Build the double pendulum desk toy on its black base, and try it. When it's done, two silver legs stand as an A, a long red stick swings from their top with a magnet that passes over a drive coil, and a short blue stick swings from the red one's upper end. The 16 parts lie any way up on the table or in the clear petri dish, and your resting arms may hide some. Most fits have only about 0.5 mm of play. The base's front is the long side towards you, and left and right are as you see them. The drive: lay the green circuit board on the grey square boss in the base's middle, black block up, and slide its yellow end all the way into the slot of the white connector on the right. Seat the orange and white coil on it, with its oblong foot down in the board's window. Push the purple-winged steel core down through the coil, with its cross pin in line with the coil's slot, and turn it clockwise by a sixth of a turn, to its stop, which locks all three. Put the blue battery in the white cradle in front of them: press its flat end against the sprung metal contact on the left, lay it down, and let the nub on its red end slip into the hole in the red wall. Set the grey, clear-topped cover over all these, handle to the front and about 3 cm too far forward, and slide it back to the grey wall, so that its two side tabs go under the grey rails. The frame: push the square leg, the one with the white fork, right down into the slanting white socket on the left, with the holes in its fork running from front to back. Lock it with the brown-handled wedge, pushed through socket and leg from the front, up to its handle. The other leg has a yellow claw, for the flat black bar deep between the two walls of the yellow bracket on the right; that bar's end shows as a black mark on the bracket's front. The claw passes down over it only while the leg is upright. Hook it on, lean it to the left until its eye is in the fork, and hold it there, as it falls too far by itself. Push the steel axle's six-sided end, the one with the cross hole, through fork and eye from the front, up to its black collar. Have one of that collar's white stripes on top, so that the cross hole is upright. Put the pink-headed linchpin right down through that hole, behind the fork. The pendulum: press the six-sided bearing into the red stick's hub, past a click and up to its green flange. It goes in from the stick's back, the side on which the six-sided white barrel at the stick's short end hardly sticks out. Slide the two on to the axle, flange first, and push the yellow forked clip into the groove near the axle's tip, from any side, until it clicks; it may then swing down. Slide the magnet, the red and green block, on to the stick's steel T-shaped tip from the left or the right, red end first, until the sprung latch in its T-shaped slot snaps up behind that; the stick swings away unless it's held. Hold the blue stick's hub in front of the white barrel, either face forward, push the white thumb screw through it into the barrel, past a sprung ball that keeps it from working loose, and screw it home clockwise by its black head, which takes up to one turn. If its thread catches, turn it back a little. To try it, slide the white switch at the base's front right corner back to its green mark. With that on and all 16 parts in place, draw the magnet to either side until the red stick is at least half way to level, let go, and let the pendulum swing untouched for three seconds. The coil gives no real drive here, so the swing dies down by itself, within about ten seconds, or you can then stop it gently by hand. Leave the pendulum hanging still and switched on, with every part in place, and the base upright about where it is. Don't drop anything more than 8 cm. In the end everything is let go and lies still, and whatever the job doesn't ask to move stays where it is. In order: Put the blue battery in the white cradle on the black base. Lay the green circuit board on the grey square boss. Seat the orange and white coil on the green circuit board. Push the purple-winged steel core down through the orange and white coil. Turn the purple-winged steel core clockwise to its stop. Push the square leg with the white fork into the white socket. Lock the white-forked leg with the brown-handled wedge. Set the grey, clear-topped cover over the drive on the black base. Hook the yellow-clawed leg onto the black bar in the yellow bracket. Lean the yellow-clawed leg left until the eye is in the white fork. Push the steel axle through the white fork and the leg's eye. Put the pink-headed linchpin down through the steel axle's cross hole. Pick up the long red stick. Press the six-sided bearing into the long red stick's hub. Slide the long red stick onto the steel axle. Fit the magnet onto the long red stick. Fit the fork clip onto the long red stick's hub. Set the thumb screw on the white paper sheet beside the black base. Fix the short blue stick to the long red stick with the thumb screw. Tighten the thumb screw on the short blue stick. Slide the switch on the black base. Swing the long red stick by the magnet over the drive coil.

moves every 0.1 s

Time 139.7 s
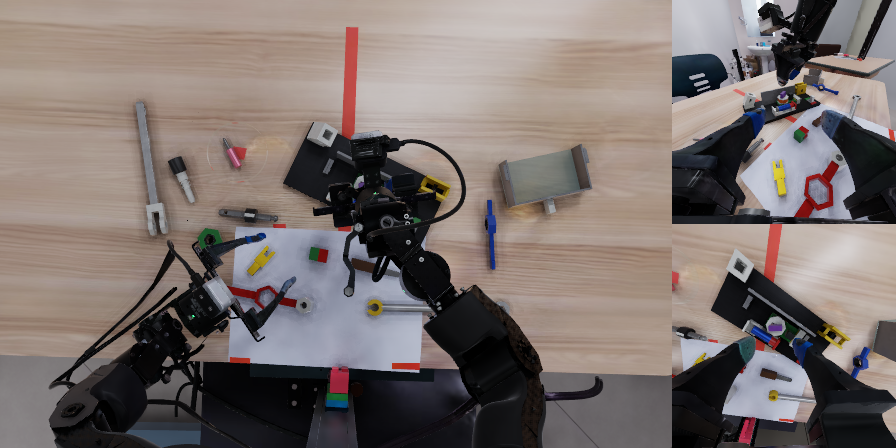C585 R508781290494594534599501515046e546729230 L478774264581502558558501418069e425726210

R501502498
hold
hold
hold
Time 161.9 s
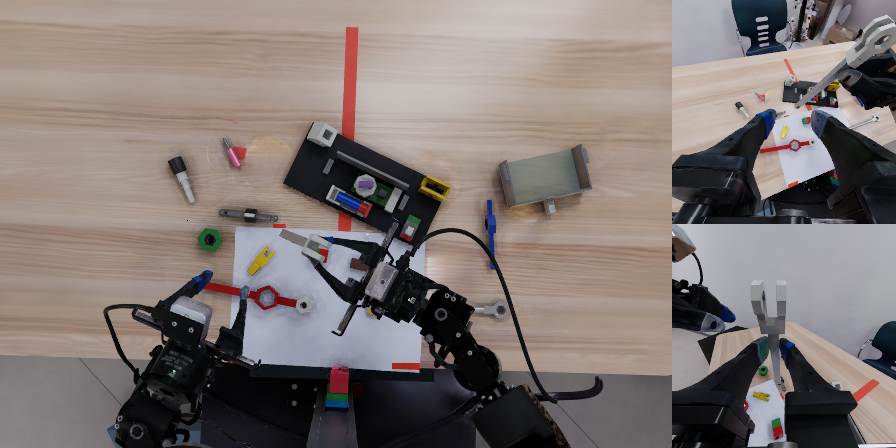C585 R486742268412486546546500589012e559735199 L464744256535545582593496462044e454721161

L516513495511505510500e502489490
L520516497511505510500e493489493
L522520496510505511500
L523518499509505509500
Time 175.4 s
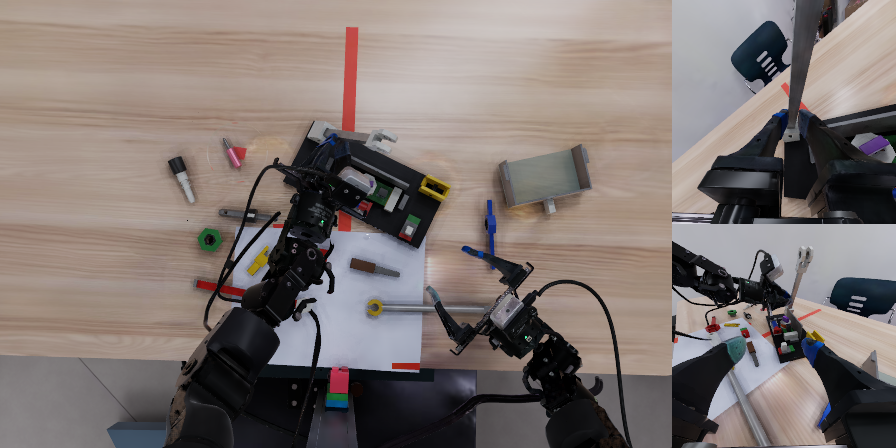C585 R535775261425503566566502575069e572727199 L498782309528528592577550461012e461736223

L498505501
L500500500500500500490
hold
hold
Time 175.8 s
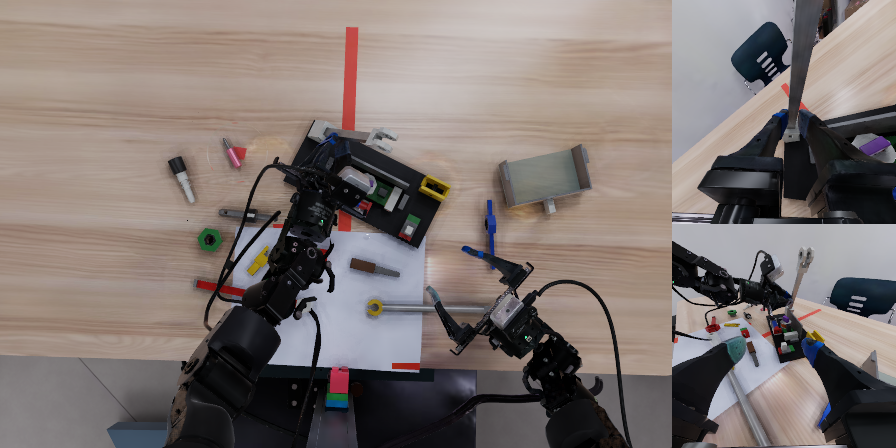C585 R535775261425503566566502575069e572727199 L498782309529527592577550461012e461736223

hold
hold
R496499499498498496478 L500501500500500500514
R492498499496495492478 L500500500500500500512
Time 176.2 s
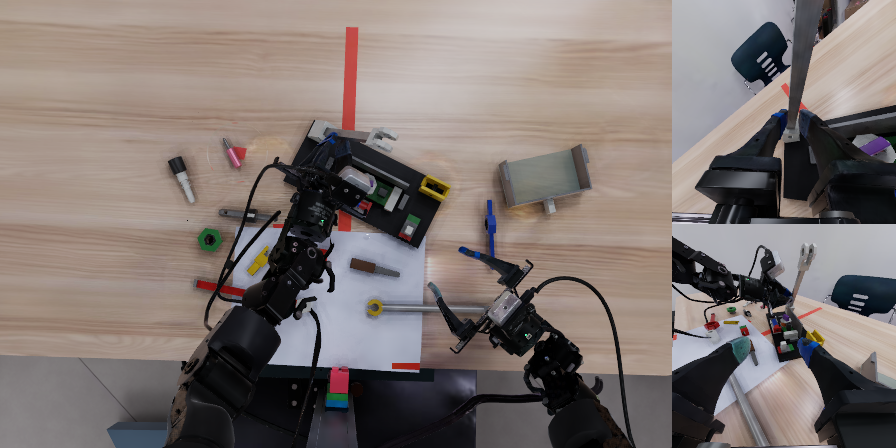C585 R534775262425506566566500575059e573726199 L498782309529527592577550461014e461736223

R488496498495492491489 L496498489500500500509
R485498495494490489500 L493495478
R484501496494490489500 L488495469499503497540
R485505496494490490500 L488494466499507494540
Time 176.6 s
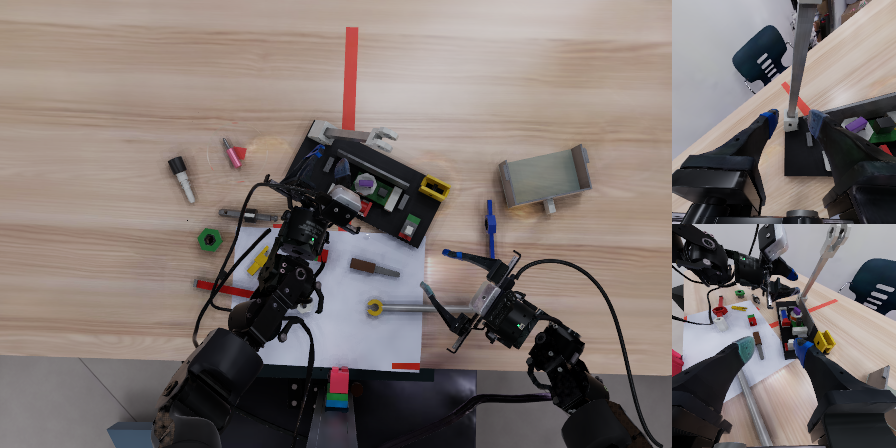C585 R529776261420526554555497584048e578721198 L495779301532526591578548459046e453738215

R489505497496493493500 L490496476499505495532
R490506499496493492500 L491497478499507493514
R487512497494491489500 L489496475498510488505
R484513498494490488500 L482499472497511488500
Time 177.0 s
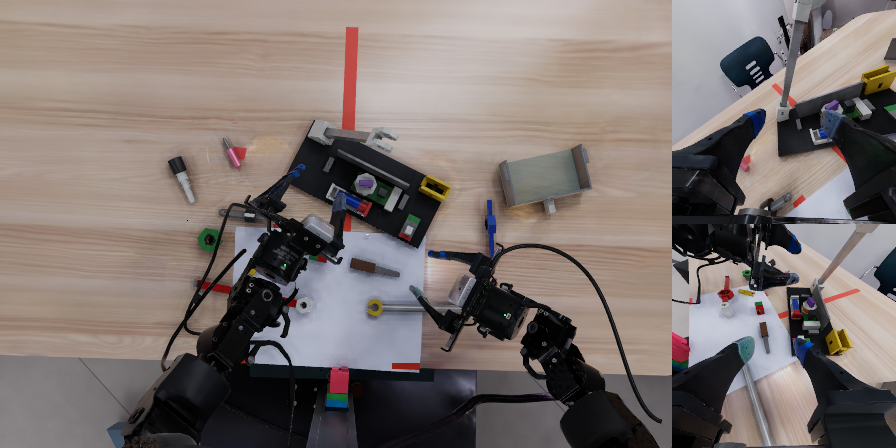C585 R525780260419542542545496589048e578721201 L492777291547523585578536448069e443737208

R484515498493489488500e499500517 L482500471497511489500
R483520497493489488500e495503520 L485497472498511488500
R484524498494490488500 L484498472497511488500
R486524497494491490500 L483499472497511488500
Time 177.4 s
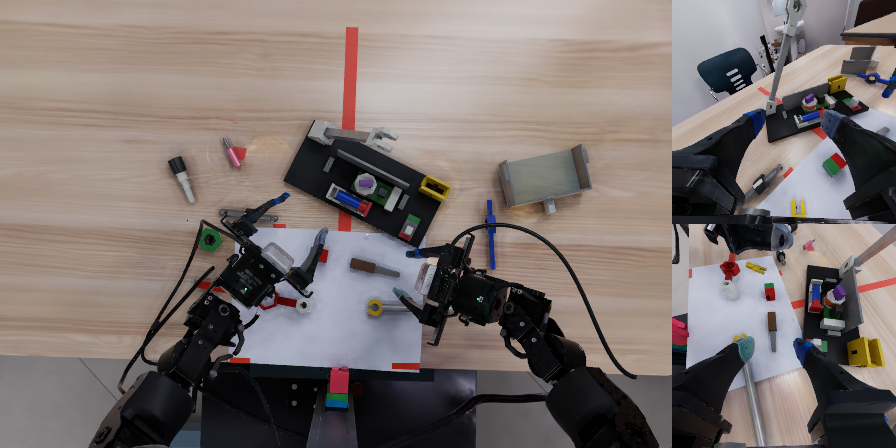C585 R519788259423558526531498595048e576723207 L487775279565514575572520434069e435734203

R490521498495493492500 L483501473497511490500
R495513500497496495500 L487504483497506495500
R498506499499498498500e500497510 L490503486498505495500
R500502499e504494509 L493501483498506493500
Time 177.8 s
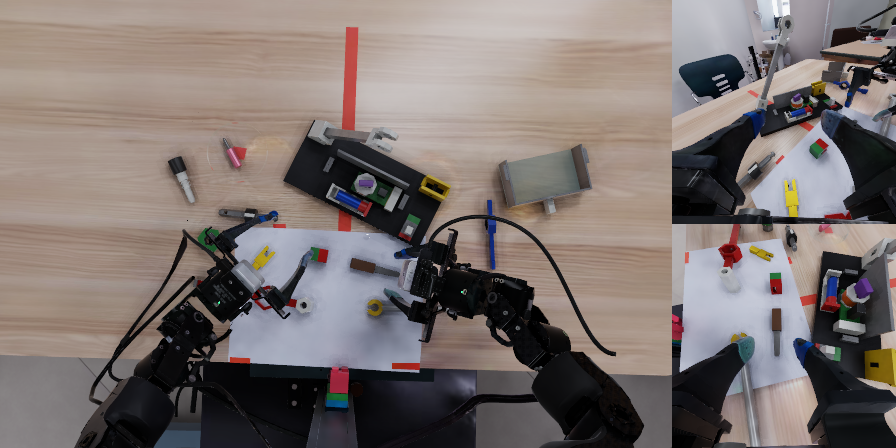C585 R516793259425563520526500597048e573724211 L483774273573508568567512427069e431732202

L490504484497506495500
L492503486498505496500
L494503492498503499500
L496502494499502499500
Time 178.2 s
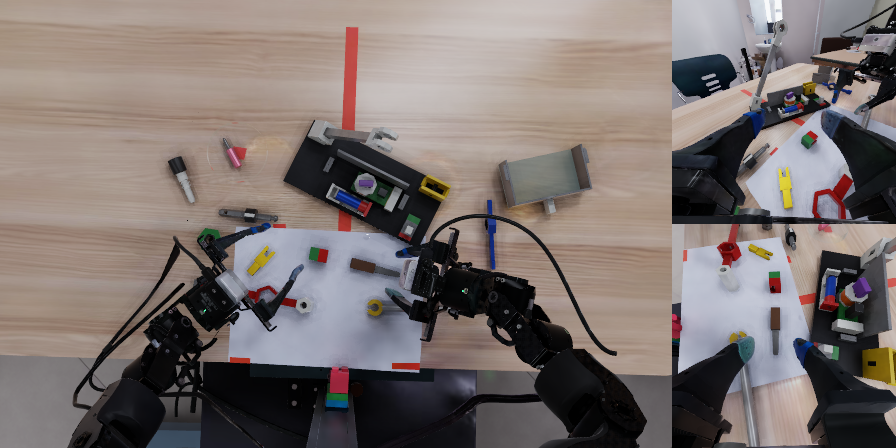C585 R516793259425564520525500597048e574723213 L480774268577504563563506423069e430730202

L496501493499503498500
Re503496506 L496503491498503498500
Re503495506 L495503492499503498500
R501500501 L495502492499503498500
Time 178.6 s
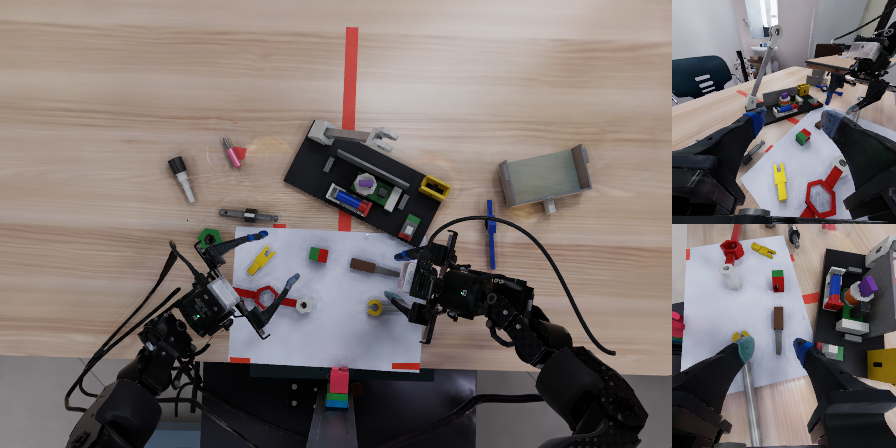C585 R516793258425564519525500597048e574722214 L479774265580501560560502420069e429730202

R501499502 L496502494499503498500
L497501497
L498502500
hold
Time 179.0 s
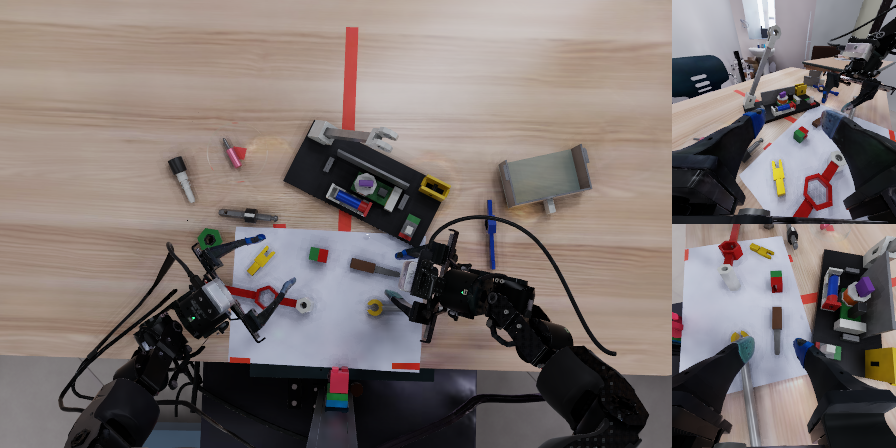C585 R516793258425564519525500597048e574722214 L478774264581500559559501419069e429730203

hold
hold
hold
hold
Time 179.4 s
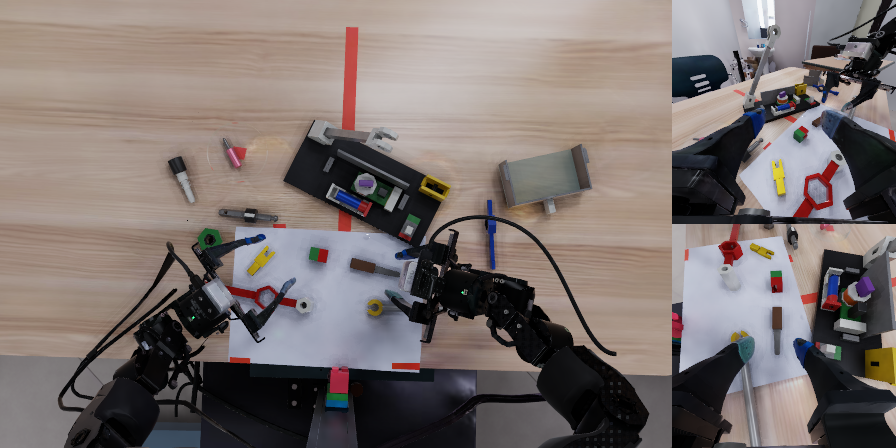C585 R516793258425564519525500597048e574722214 L478774264581501558558501419069e429730203

R493505503500499500476
R487509505500498501476
R487508504500498501487
R491508502
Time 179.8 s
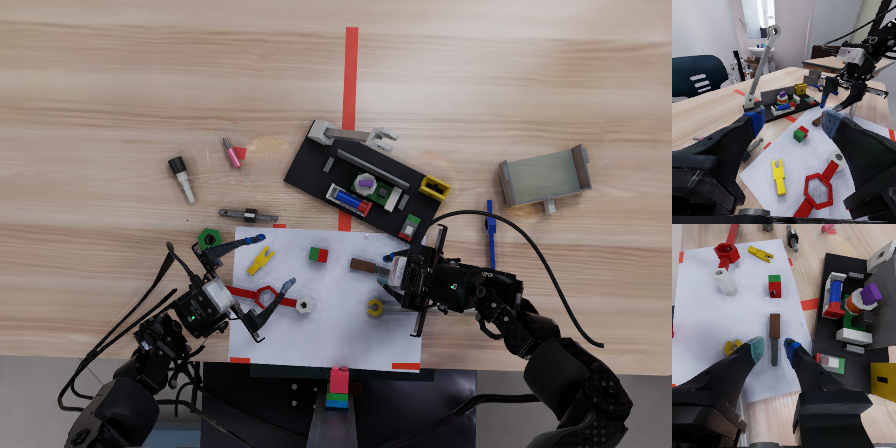C585 R513795260425563519524500597024e571725216 L478775264581501558558501419069e429730203

R493508502
R492507501
R493504501500499501500
R495505501
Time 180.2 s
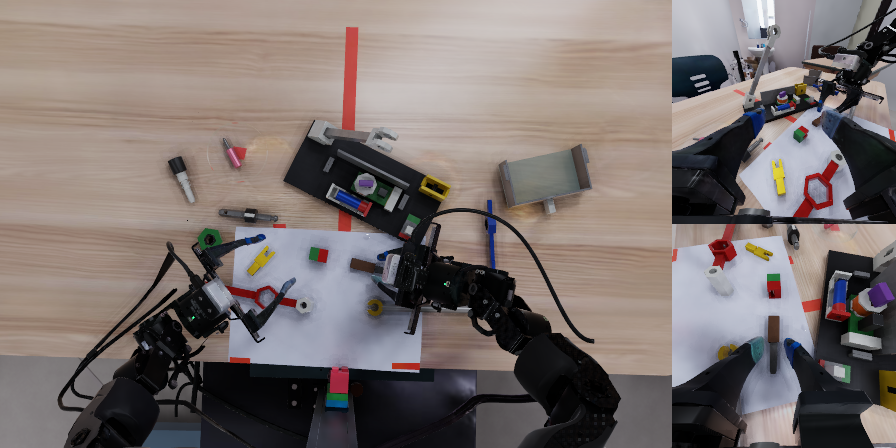C585 R510798261424563518524500597024e568726218 L478775264581501558558501419069e429730203

R495505501
R493505501
R493505501
R496503500500499500475
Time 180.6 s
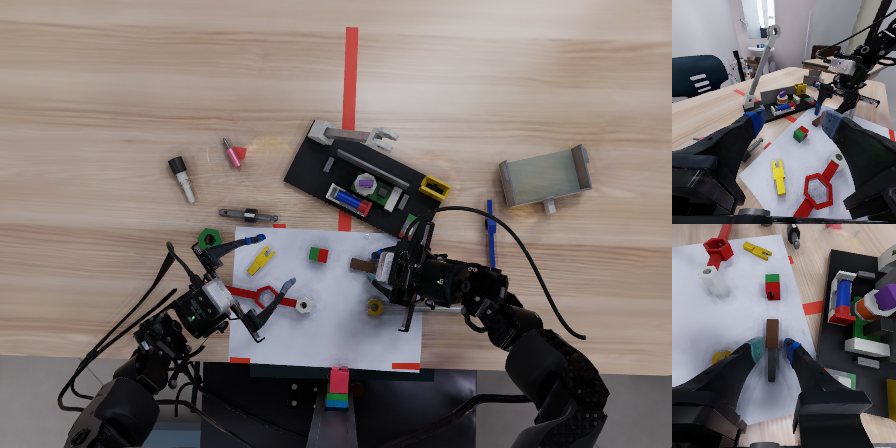C585 R508799262424562518523500597020e565727219 L478775264581501558558501419069e429730203

R499502499500499500475
R500501500500500499485
R499501499500500499485
R499501499500500499485
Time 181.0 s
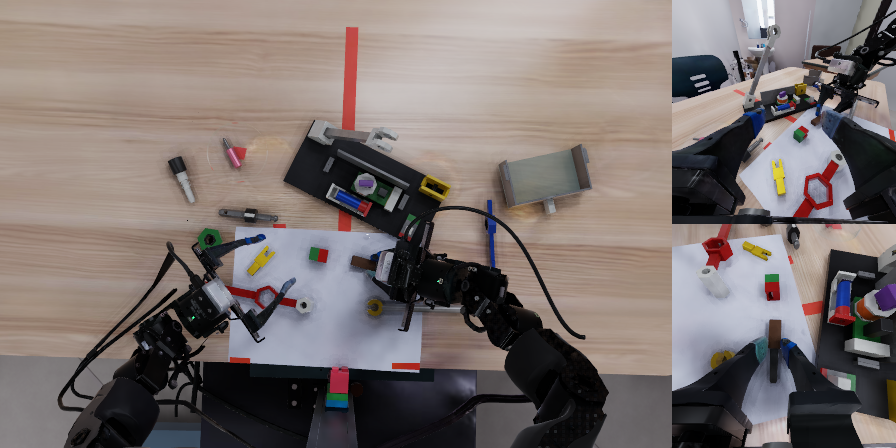C585 R508799262424562518524500597015e565727219 L478775264581501558558501419069e429730203

R500502498
R500502499
hold
hold
R499487500503498500490 L502495500496501504476
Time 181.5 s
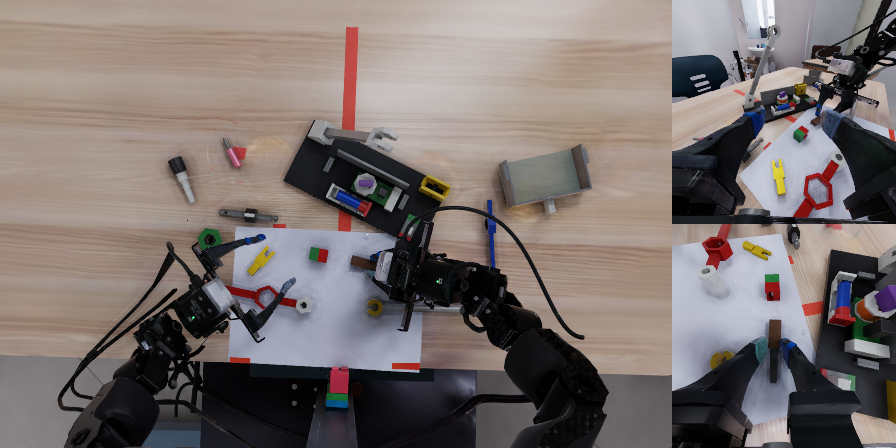C585 R508799262425563518523499597015e566727219 L478775264581503558558501419064e428729203

R498473501505497501490 L504489500491503508476
R496470503511496504490 L505481499489504510486
R493476503516494505490 L506478498488505511500
R493482500517493505490 L508476498488507511500
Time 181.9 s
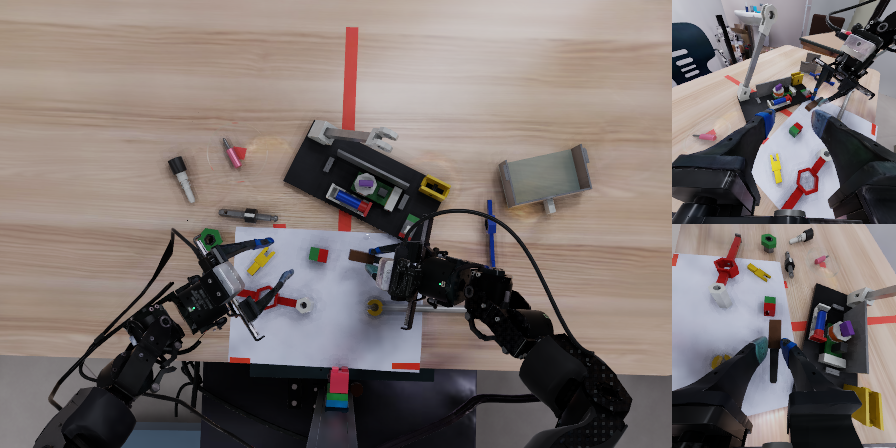C585 R507789264422557525516481597015e571724217 L480769264582525551554494416045e420722200

R495484499516493504490 L508476498488507511500
R496485499516493504490 L507477499488506512500
R495485500517493504490e501502492 L507477499488507512500e486478515
R496485500516493504490e500503492 L507475501488507512500e489481519
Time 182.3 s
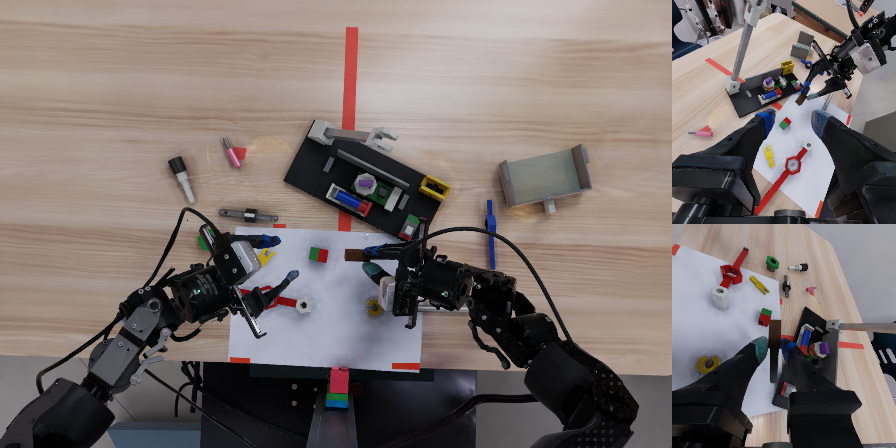C585 R506784264417549528507460591015e572723216 L482762264580545539550485414045e415714203

R495484502516494505490 L507478500488507513500
R495483503517494505490 L508479500489506513500
R496485502517493504490 L507480501488506513500
R497486501517493503490 L514492503492505509500
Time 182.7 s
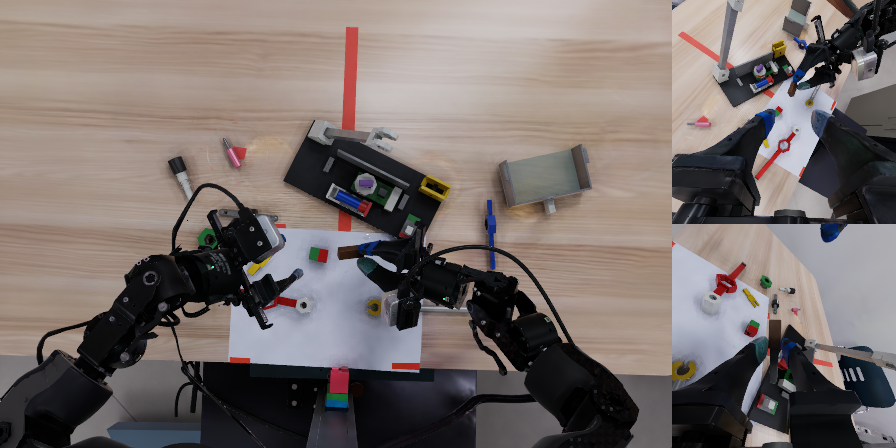C585 R503777265412535531503438579015e572724215 L483754263571567521546477415045e414711211

R497486501517493503490 L522504506496503505500
R497485502517493503490 L516507501496501502500
R497484504517493503490 L505502501
R497484504517493504490
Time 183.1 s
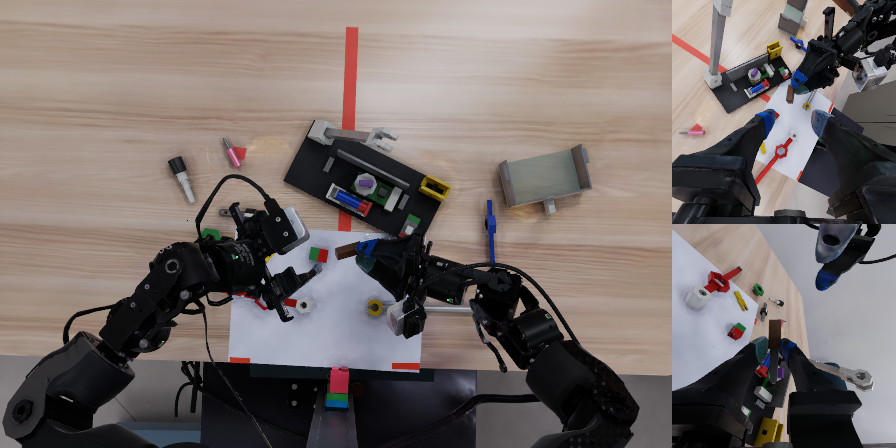C585 R502771266407523529498418558015e572724215 L490755265570570516545475414045e418716216

R496485503516493504490
R497491502510496502490
R498491502508497502490
R498491502509496502490
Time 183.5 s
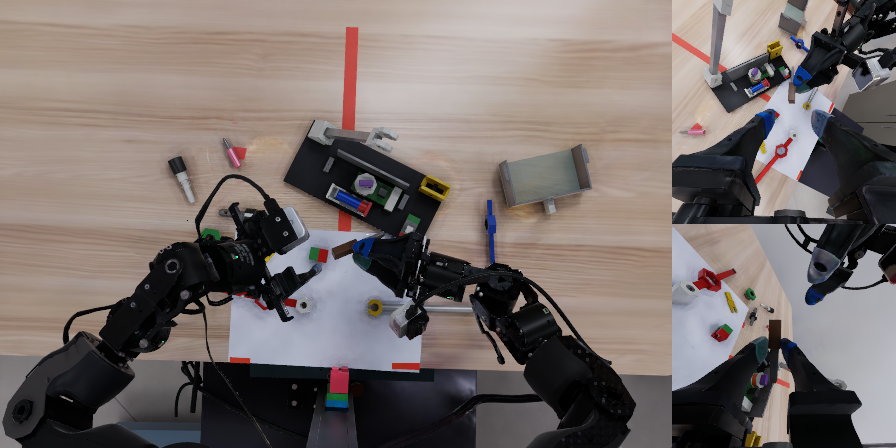C585 R501767266405516526497410544015e571724217 L489755265569570516545475414045e418716216

R498490502510496502490
R498492502508497502490
R498492502507496502490
R498491503508496502490
